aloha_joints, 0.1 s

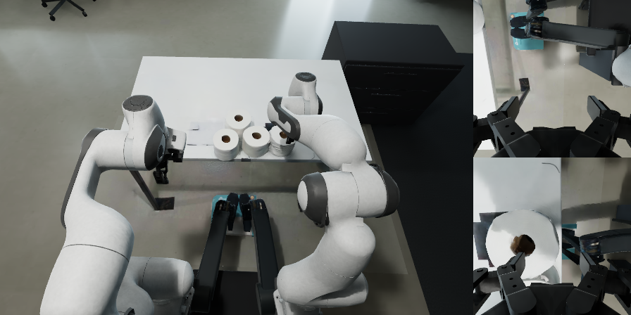R joints 1 13 3 -108 -1 121 49, 613 -214 172, 1 0 -100, -100 -1 -1, 69. L joints 0 -43 0 -143 -1 101 44, 330 243 313, 1 -1 -100, -100 0 -1, 85. Camera -109 13 1096, 54 0 -84, 3 -100 2
[-0.001, -0.745, -0.009, -2.488, -0.019, 1.754, 0.777, 1.00, 0.018, 0.227, 0.049, -1.878, -0.016, 2.111, 0.847, 0.81]

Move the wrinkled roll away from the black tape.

[-0.001, -0.745, -0.009, -2.488, -0.019, 1.754, 0.777, 1.00, 0.025, 0.270, 0.050, -1.836, -0.023, 2.103, 0.868, 0.81]
